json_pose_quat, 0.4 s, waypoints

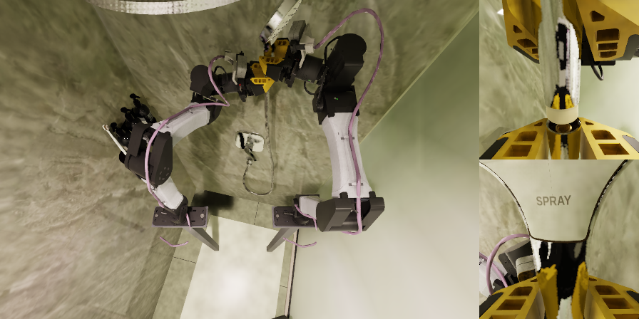R 279 -72 497, 36 93 9, 90 -38 23, 28. L 295 -90 415, -8 -96 26, -97 1 -25, 22. Camera -195 -18 856, 46 2 -89, 1 -100 -2
{"right": {"position": [0.279, -0.072, 0.497], "rotation": [0.342, -0.508, -0.442, -0.656], "gripper": 0.028}, "left": {"position": [0.295, -0.090, 0.415], "rotation": [0.510, 0.349, -0.497, 0.609], "gripper": 0.022}}

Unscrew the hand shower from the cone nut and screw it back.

{"right": {"position": [0.281, -0.072, 0.485], "rotation": [0.339, -0.501, -0.446, -0.660], "gripper": 0.000}, "left": {"position": [0.295, -0.090, 0.417], "rotation": [0.509, 0.347, -0.497, 0.611], "gripper": 0.000}}
